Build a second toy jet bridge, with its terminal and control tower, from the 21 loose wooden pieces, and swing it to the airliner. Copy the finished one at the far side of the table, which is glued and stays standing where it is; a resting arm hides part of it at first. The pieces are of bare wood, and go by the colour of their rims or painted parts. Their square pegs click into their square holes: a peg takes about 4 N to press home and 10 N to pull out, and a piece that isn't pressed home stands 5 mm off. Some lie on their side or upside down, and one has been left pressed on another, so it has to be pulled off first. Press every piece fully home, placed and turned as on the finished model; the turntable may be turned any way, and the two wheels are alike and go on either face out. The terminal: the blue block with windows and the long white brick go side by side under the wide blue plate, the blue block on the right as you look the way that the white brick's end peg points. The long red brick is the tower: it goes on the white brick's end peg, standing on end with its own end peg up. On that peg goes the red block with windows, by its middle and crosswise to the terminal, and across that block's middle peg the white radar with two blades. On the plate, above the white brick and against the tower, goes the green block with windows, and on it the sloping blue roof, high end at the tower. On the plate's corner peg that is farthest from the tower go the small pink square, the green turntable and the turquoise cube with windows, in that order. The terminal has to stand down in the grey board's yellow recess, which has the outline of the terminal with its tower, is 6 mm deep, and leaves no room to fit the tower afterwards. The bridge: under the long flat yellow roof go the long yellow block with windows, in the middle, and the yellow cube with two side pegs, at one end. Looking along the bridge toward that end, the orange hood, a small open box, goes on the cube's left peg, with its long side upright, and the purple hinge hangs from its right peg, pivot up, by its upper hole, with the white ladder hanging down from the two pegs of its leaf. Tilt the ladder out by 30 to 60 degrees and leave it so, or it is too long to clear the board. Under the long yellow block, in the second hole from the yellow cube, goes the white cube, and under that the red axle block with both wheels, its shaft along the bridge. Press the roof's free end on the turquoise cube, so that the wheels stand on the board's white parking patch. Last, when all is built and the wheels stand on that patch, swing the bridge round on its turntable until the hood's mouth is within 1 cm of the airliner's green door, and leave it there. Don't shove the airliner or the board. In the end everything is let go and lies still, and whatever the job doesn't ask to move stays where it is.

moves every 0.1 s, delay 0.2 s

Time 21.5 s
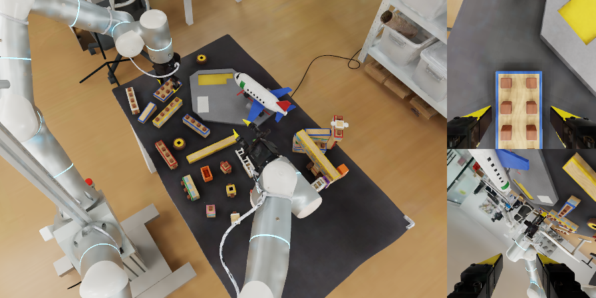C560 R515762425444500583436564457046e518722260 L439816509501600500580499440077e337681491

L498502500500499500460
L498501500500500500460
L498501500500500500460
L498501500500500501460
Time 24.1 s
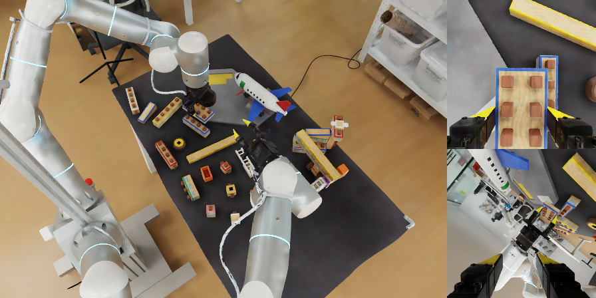C560 R515762425444500583436564457046e518722260 L475804470499600500437499423063e363686489

L502498499
L502498500
L502498500
hold
hold
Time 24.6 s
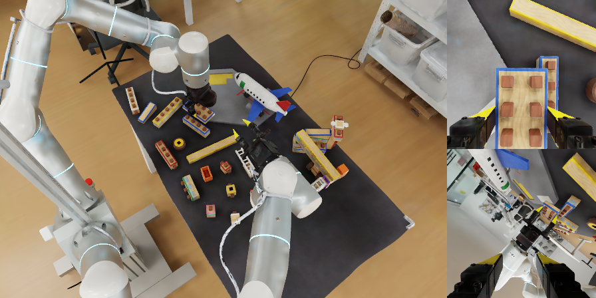C560 R515762425444500583436564457046e518722260 L476804470499600500437499423063e364687489

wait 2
L498502481
L497503462
L497504467
L499504483
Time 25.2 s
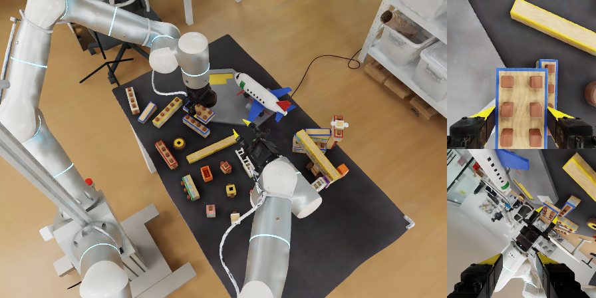C560 R515762425444500583436564457046e518722260 L476804465500600500438500421063e364686489

L499504497
L498504500
L498503500
L498503500
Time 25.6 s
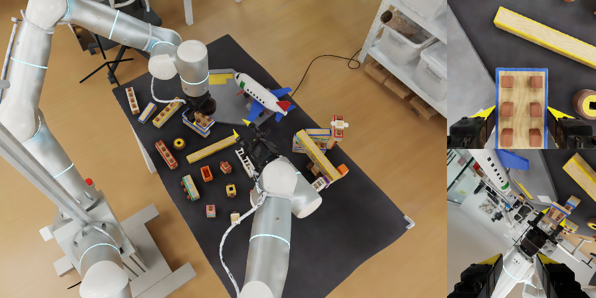C560 R515762425444500583436564457046e518722260 L476805461500600499436500423063e365686488

L499502500
L499502500
L498503500501500501490
L498503500
L499502499
L500501498
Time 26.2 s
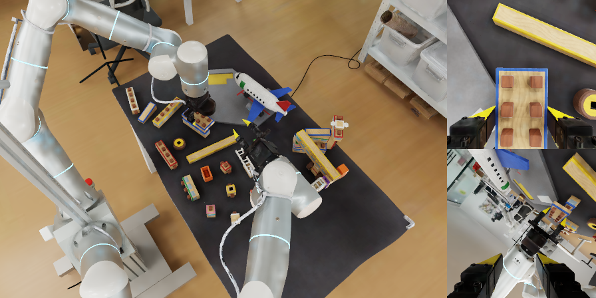C560 R515762425444500583436564457046e518722260 L475806461499600500437499423063e366686488

hold
L500501500
hold
L500501501
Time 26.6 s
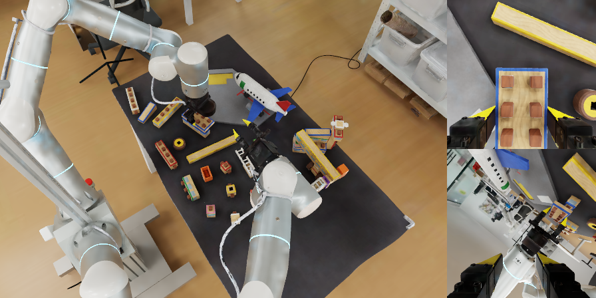C560 R515762425444500583436564457046e518722260 L475806461499600500437500423063e366686487

hold
L499501501
hold
L498501500
L499502500
L500503500
L501502501
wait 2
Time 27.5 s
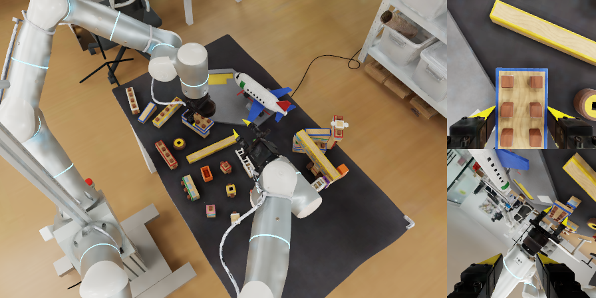C560 R515762425444500583436564457046e518722260 L475807461499600500436500423063e366686488

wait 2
L499503500
L497506500
L494510499500500502490
L493513499
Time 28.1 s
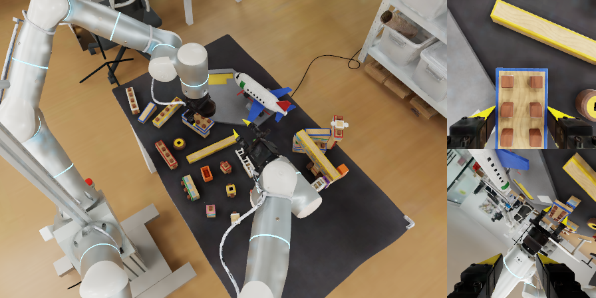C560 R515762425444500583436564457046e518722260 L475807461500600500436500423063e366687488

L493512499
L493510499
L494507499
L494507499
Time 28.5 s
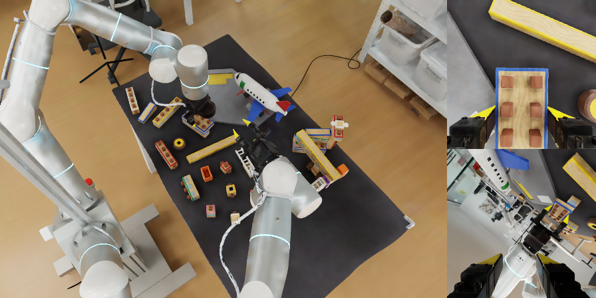C560 R515762425444500583436564457046e518722260 L475809461499600501437500423063e367687488

L497503499
L499499499500500500490
hold
hold
hold
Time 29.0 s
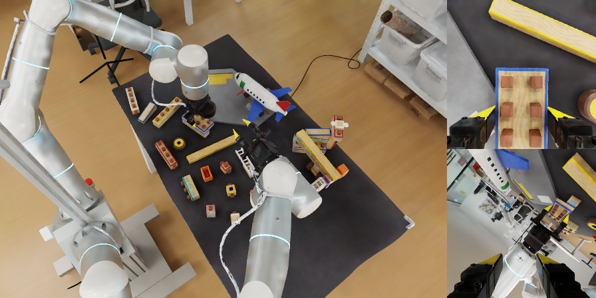C560 R515762425444500583436564457046e518722260 L475809461499600501437500423063e367687488

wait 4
L500480500
L500461500
L488444507500503498490
L473438513500506497490
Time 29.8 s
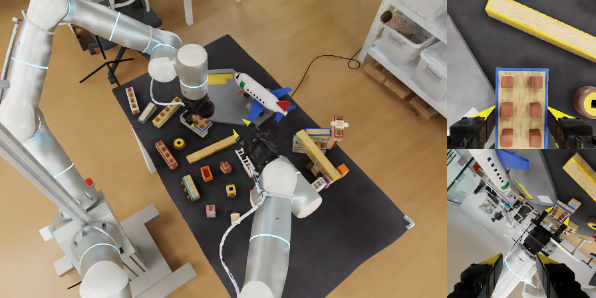C560 R515762425444500583436564457046e518722260 L473804461497600500437498423063e362684487

L455444521501507498490
L447450524501508498490
L438469525500509498490
L432485528500510498490
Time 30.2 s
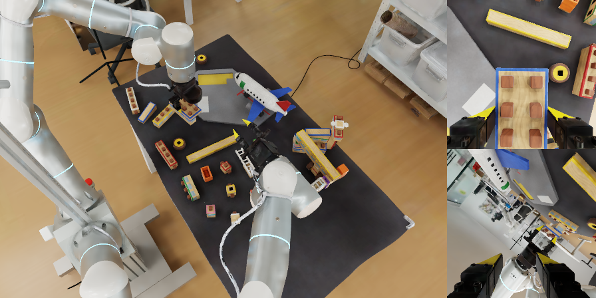C560 R515762425444500583436564457046e518722260 L458785466497600501427499432063e342677485

L424497530500510500490
L423500530500509500490
L424498530500508499490
L424498530500508499490
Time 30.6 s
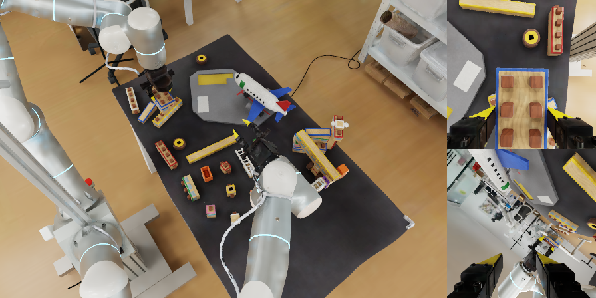C560 R515762425444500583436564457046e518722260 L432781476499600501415499447063e314674481

L429509528500507499490
L433521526500506500490
L437538522499506501490
L441548520499505500490
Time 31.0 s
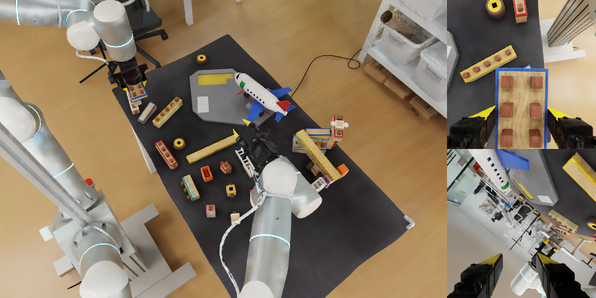C560 R515762425444500583436564457046e518722260 L409784485500600502408501460063e292675473

L457548511
L473543503497498502490
L488525500
L493512499
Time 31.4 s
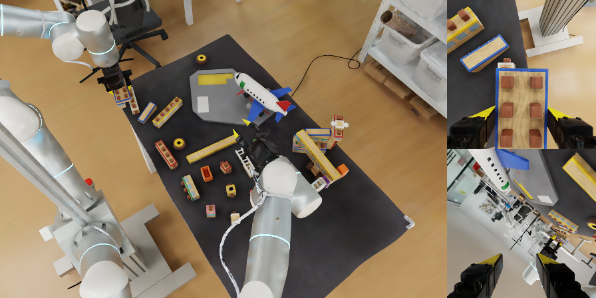C560 R515762425444500583436564457046e518722260 L391801492501600502406502466063e282676466

L499502500
hold
hold
L514502496
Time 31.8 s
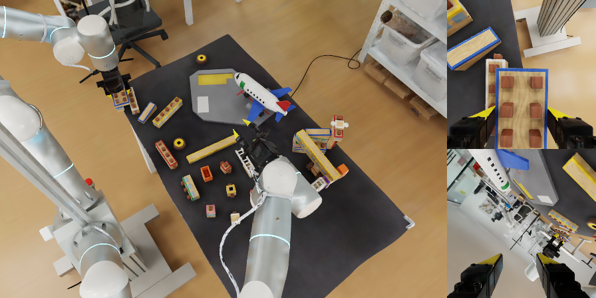C560 R515762425444500583436564457046e518722260 L389804491499600501406500466063e284676468

L528503492
L523504493
L512504497
L505502500
L504501502
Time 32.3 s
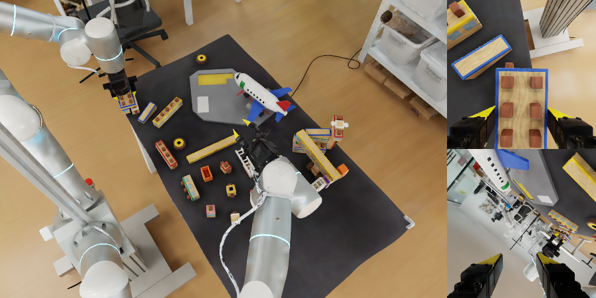C560 R515762425444500583436564457046e518722260 L396805489499600501406500466063e290675472

L503500502
L502500501
L501501500
L500501500
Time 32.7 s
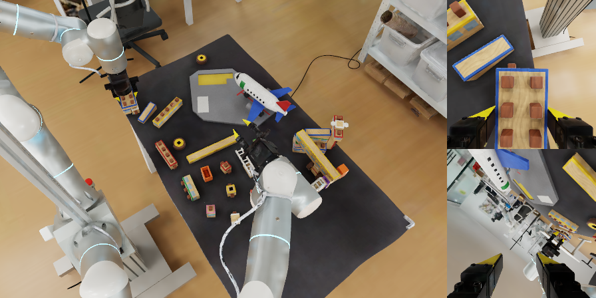C560 R515762425444500583436564457046e518722260 L397806490499600501406500466063e292675473

L499502500
L500502499
hold
L500501500
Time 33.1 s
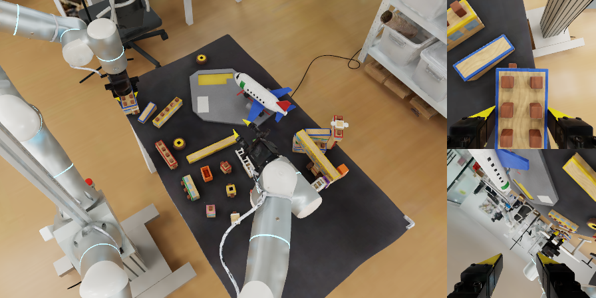C560 R515762425444500583436564457046e518722260 L397806490500600501406500466063e292675474

hold
L499500501
L499500501
L498500501
L498500500
L499500499
L500502499
L500503500
L500503500
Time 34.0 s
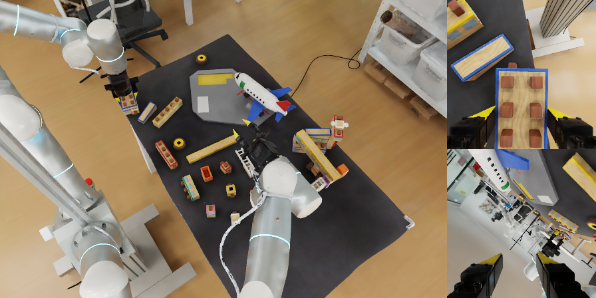C560 R515762425444500583436564457046e518722260 L397806489500600501406500466063e292675474

hold
hold
hold
hold
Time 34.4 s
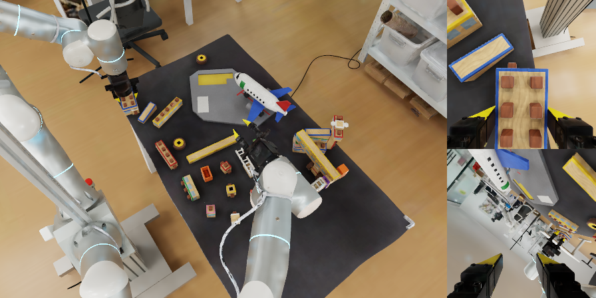C560 R515762425444500583436564457046e518722260 L397807489499600501406500466063e293675474

L499502500
L498505499
L497507498
L495509497500500502490
L495508497
L495506497
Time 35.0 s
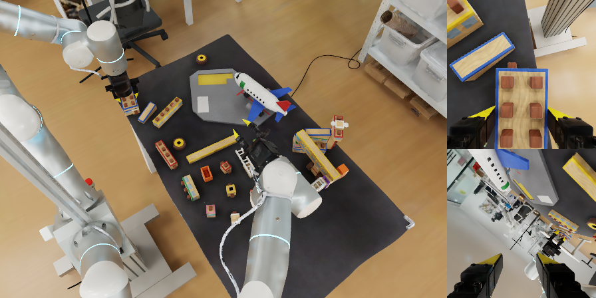C560 R515762425444500583436564457046e518722260 L397808490500600502406501466063e293675474

L496504497
L496504497
L498502499
L500499500500500500490
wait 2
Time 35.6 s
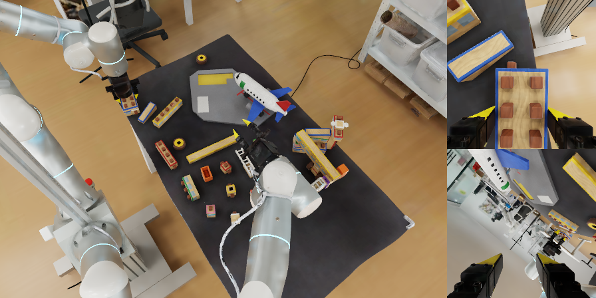C560 R515762425444500583436564457046e518722260 L397809490499600502406500466063e294675475

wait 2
L500500500500500500514
L500500500500500500511
L500500500500500500509
hold
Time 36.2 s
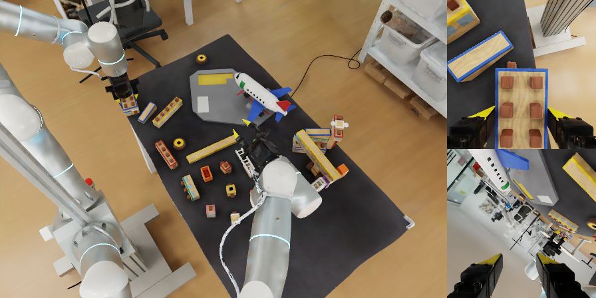C560 R515762425444500583436564457046e518722260 L397809489499600502406500466073e294675475

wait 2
L497507509
L494513518499501500500
L490517521
L490517520498499501500
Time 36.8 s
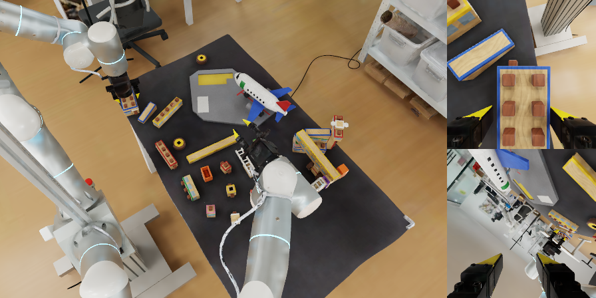C560 R515762425444500583436564457046e518722260 L397810492500600502405501468073e295675476

L493511511
L495506505
L499502501500499500460
L500501501500500500460
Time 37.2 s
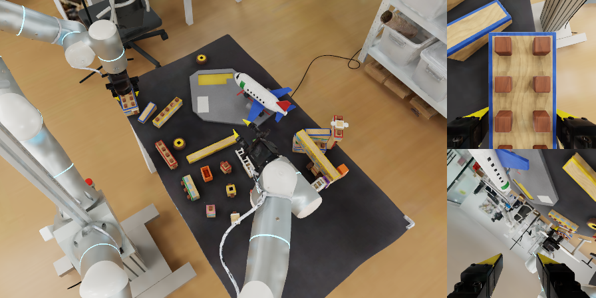C560 R515762425444500583436564457046e518722260 L394814497500600500405500467073e297676477

L499501500500500500460
L499501500500500500460
L499501500500500500460
hold
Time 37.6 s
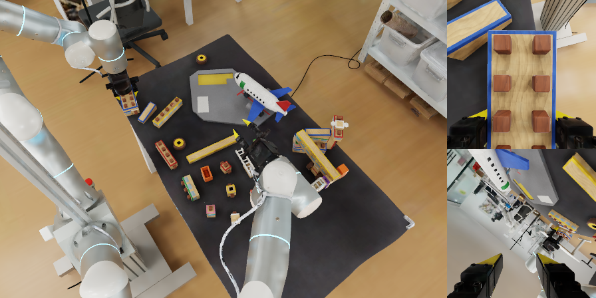C560 R515762425444500583436564457046e518722260 L395814497500600500406500467063e297676477

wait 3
R489505501500500489500
R479510502500499478500
R462511503500495469500
R455514504500493463500
R450516504499489461500
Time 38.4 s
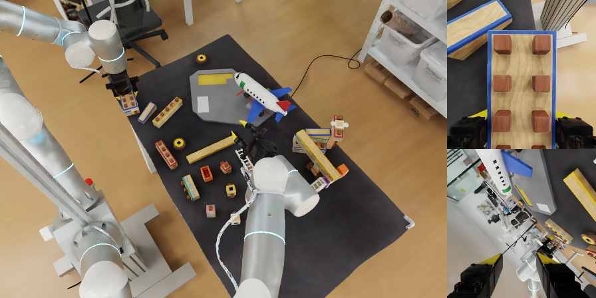C560 R511766426446515583457580458046e516716262 L395814497500600500406500467063e297676477

R447517504498487462500
R449519504498485463500
R448521502497482463500
R450522502496479464500
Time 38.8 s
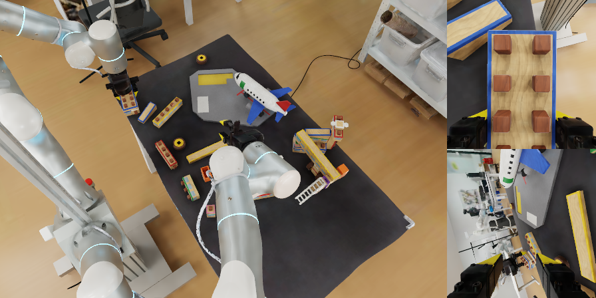C560 R497771428450540577504589456046e512704269 L395814497500600500406500467063e297676477

R451522501496478464500
R455522502495477466500
R454524500493475467500
R457523502492473469500
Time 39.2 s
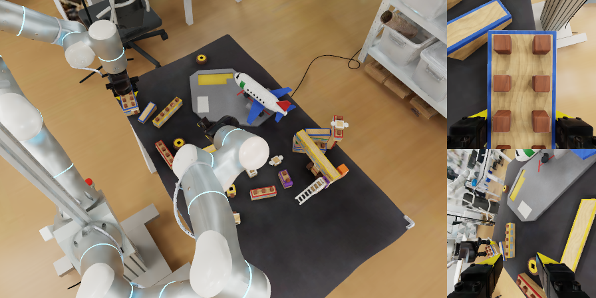C560 R480778430459566562558572462046e503689282 L395814497500600500406500467063e297676477

R457523502491471471500
R459520504491470473500
R459518505490470475500
R458516507489469478500
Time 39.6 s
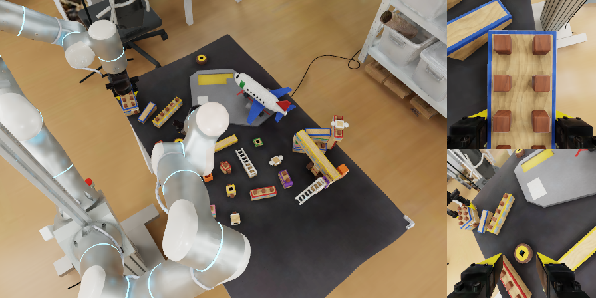C560 R461788430474589537595531492046e490677299 L395814497500600500406500467063e297676477

R458515509489467479500
R456513511488466482500
R454513510486466484500
R464514511490477490500
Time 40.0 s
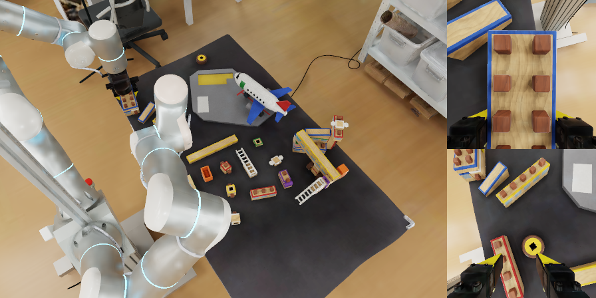C560 R449795431489598514596507529046e481675313 L395814497500600500406500467063e297676477

R474515511495486495500
R490511505497494498500
R496505502
R499499502
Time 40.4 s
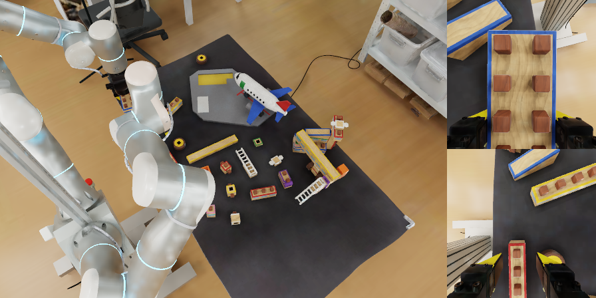C560 R438801433500600499583501555046e474677327 L395814497500600500406500467063e297676477

R499498501
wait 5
R500515498
R499529496
R501536493
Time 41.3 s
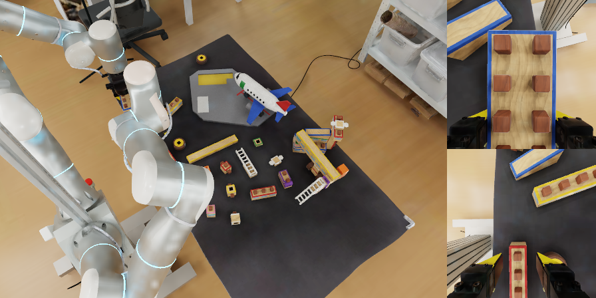C560 R437801434500600501583500555046e473678329 L395814497500600500406500467063e297676477

R503535493
R503522496
R503513497
R502505499500499500460
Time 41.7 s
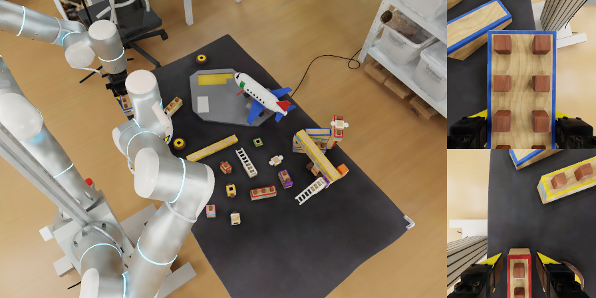C560 R437812433500600500583501556046e473681333 L395814497500600500406500467063e297676477

R502503500500500500460
R502502499500500500468
R501502499500500500469
R501502499500500500469
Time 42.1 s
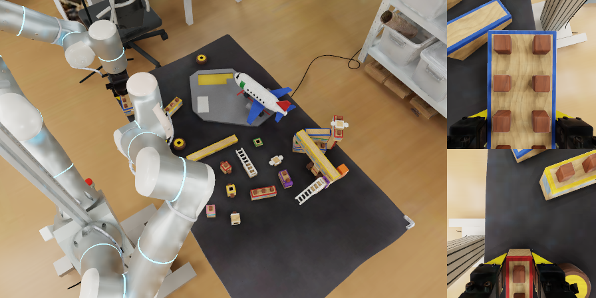C560 R437813433500600499583501556031e474682333 L395814497500600500406500467063e297676477

R501502499500500500469
R501502499
R501502499
R501502499
R501502499
R501502499
R501502499
R501502499
R501502499
R501502499
R501502499
R501502499
R501502499
R501502499
R501483499
R501465499
R507453512504514504490
R514452523506528507490
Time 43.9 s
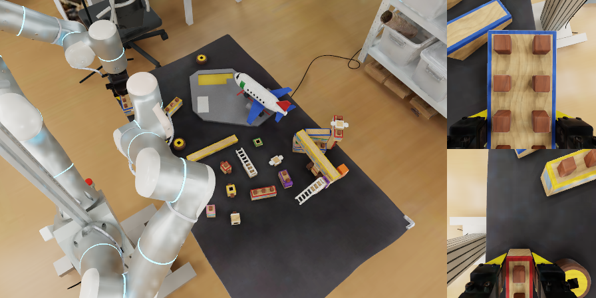C560 R438809430500600497583502556031e474680331 L395814497500600500406500467063e296676477

R525461527505537510490 L499484500
R529468528505541512490 L499467500
R533472529503542513490 L522458499498495494490
R534473527501542514490 L541459498495490488490
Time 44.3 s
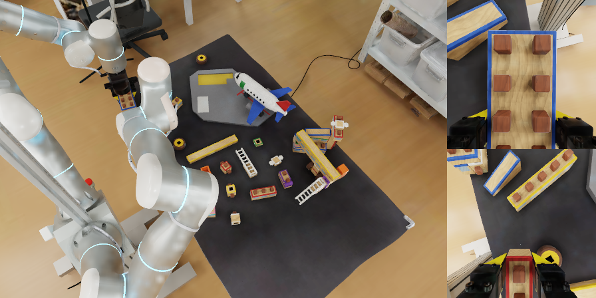C560 R443794440488599507599512510031e477678325 L392811496497600498406497467063e295675476

R533471529499541515490 L554472496491487485490
R533470529498541516490 L561483494489485484490
R533470530497541517490 L562492490486485486490
R534471529496540517490 L561496486484486488490
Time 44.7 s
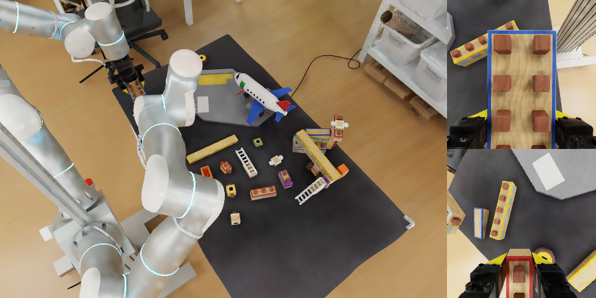C560 R454785449473595516581531451031e480679323 L413797495520597488415511449063e295675476

R534471529494539519490 L561496486483486488490
R533472529492538520490 L562496485482486488490
R534472530491537521490 L561497482480488489490
R534471530490536521490 L562497479479489490490
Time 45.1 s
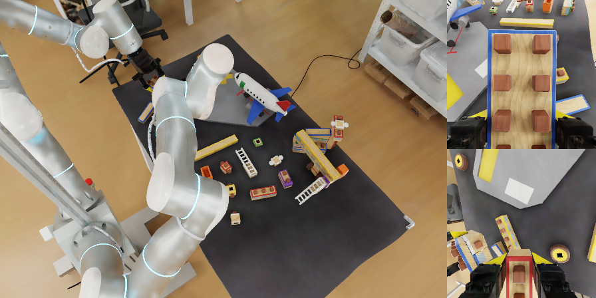C560 R465774459459588525530539413031e482681324 L439792493544586474433512427063e308678485

R535471529489536522490 L551498481483492492490
R535471529488534523490 L539499481488496494490
R534473529486532524490 L521499488493498497490
R534474530485532524490 L508500493
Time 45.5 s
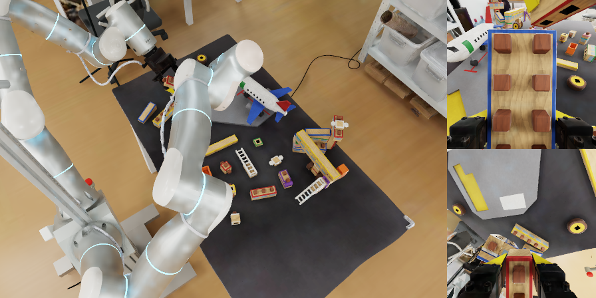C560 R475764469447578534471521407031e484686328 L459790489558572462445501417063e319682492

R515494526493518513490 L501500497
R496513520500504502490
R486516510
R489508503 L501498500
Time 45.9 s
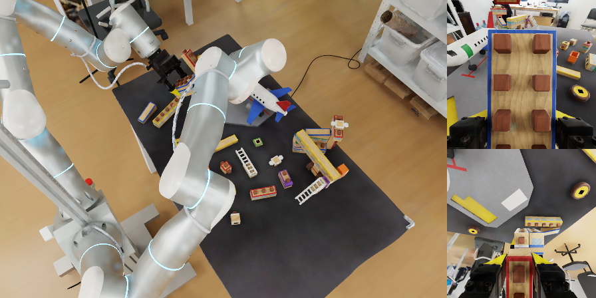C560 R482760479442571540443501418031e485691333 L460791487559571460444499417063e321684494

R497499501
R499497501
R498497501
R498497501
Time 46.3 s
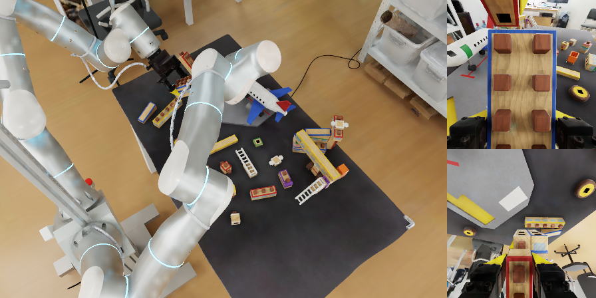C560 R480763479442571539444500417031e485692335 L461790487559571460444499417063e321684494

R499497501
R499498501
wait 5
R504508495
R508517491500501501490
R506517492
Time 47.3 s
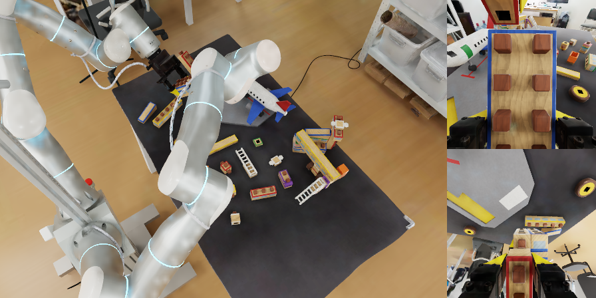C560 R480763480442571540445501417031e485692334 L461790487559571460444499417063e321684494

R503512495
R500506499
R499504499
R499504499
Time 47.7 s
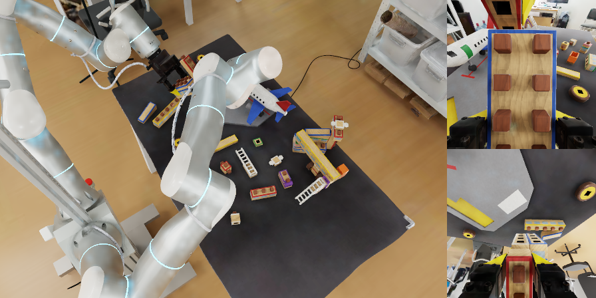C560 R481766478441570540444500417031e486692334 L461790487559571460444499417063e321684494

R499504499
R500503499
R499504499
R499505499
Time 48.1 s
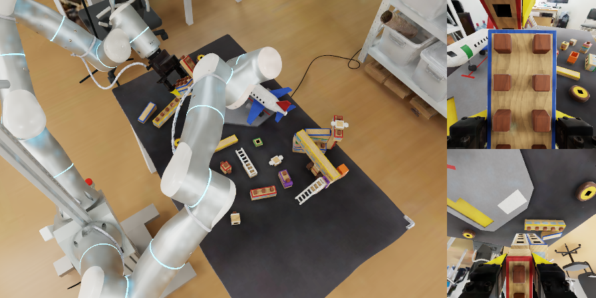C560 R481767478441570540444500417031e486693334 L461790487559571460444499417063e321684494

R499505499
R500503500
R499503500
R499503500
